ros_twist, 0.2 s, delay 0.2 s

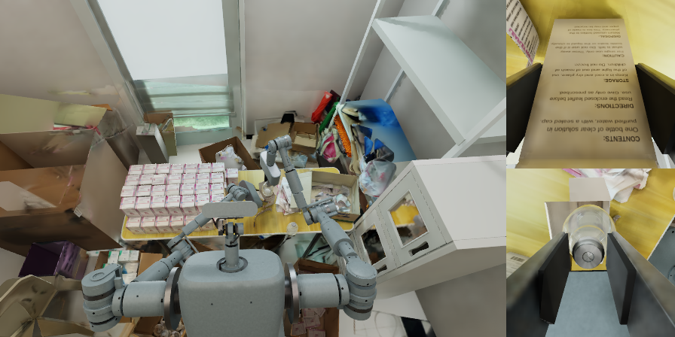R 577 -171 232, 0 -1 -100, -94 -35 0, 28. L 566 -148 68, 21 -55 -81, 93 36 0, 66. Camera -117 -45 1415, 55 -3 -83, -5 -100 1

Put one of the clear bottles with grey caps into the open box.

right_twist: {linear: {x: 0.006, y: 0.004, z: -0.049}, angular: {x: 0.00, y: 0.00, z: 0.00}}
right_gripper: {position: 0.023}
left_twist: {linear: {x: 0.000, y: 0.000, z: 0.000}, angular: {x: 0.00, y: 0.00, z: 0.00}}
left_gripper: {position: 0.063}
